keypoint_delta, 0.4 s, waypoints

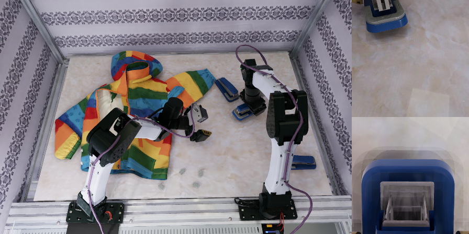R 315 926 573, 23 97 5, 47 -7 -88, 55. L 110 900 478, 91 39 16, 18 -1 -98, 84. Camera 953, -1 87 49, 100 1 0

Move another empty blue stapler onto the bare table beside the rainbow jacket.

R446473449528493494487502510 L500500500501500496500500505
